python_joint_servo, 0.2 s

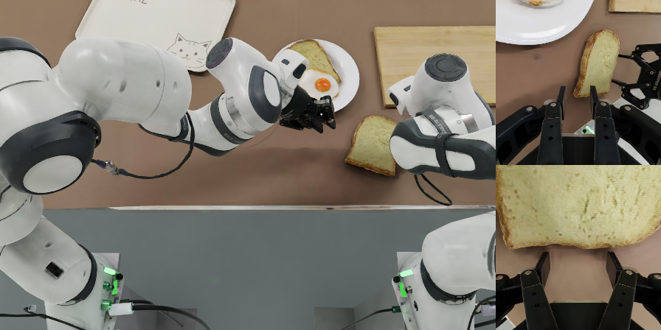R joints 13 -30 -2 -174 -10 143 -53, 279 -355 11, -1 -9 -100, 96 -28 1, 63. L joints -40 11 -24 -128 -72 162 10, 314 -154 81, -4 -67 -74, -4 -74 67, 31. Camera -211 16 1063, 40 1 -92, 0 -100 -1
right.servo_j([0.232, -0.521, -0.034, -3.041, -0.174, 2.494, -0.918])
right.gripper.move(0.063)
left.servo_j([-0.695, 0.192, -0.423, -2.230, -1.258, 2.823, 0.181])
left.gripper.move(0.031)

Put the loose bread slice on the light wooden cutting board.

right.servo_j([0.284, -0.492, -0.071, -3.020, -0.126, 2.510, -0.944])
left.servo_j([-0.705, 0.284, -0.415, -2.157, -1.224, 2.820, 0.208])
left.gripper.move(0.030)
